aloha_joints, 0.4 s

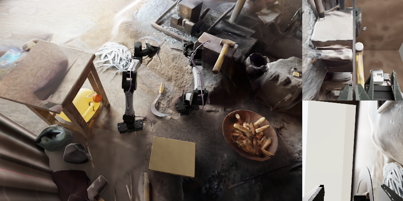R joints -13 51 58 -13 -26 81, 316 -312 408, 100 3 -9, -9 -11 -99, 46. L joints -19 118 98 20 58 -90, 414 -148 336, 4 -100 0, 0 0 100, 2. Camera -560 301 1280, 49 -19 -85, -37 -93 0
[-0.328, 2.067, 1.704, 0.355, 1.016, -1.571, 0.02, -0.224, 0.886, 1.020, -0.234, -0.446, 1.417, 0.51]

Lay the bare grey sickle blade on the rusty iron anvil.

[-0.323, 2.098, 1.737, 0.338, 1.034, -1.575, 0.00, -0.100, 0.830, 0.869, -0.059, -0.577, 1.483, 0.50]
